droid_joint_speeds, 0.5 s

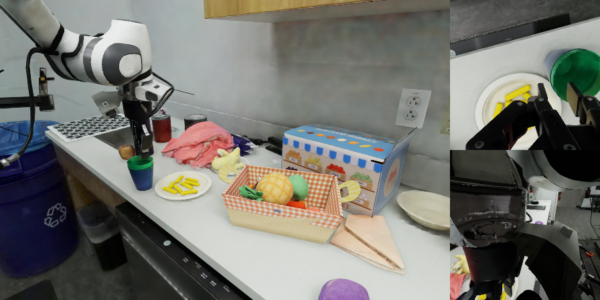R joints 20 11 12 -122 6 139 38, 492 329 139, 1 15 -99, 18 97 15, 30. Camera 189 -360 432, 62 68 -38, 73 -68 -3

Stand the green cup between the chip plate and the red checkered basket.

[0.01, 0.00, -0.01, 0.00, 0.00, 0.00, 0.00, 0.66]
